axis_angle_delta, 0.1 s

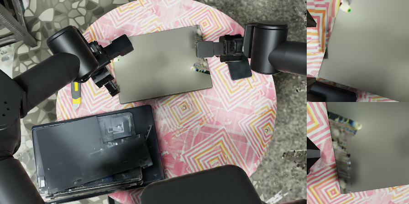R 474 -238 66, 30 15 -94, 95 -13 28, 0. L 434 129 65, -17 -20 -96, -92 -32 23, 79. Camera 148 45 1139, 18 -4 -98, -19 -98 0

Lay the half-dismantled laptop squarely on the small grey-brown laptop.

right position: -1.3 2.0 4.9; rotation: 0.72 -0.31 0.63 1.2; gripper: 1.3
left position: -1.0 2.0 4.7; rotation: -0.13 -0.97 -0.21 2.8; gripper: 6.7
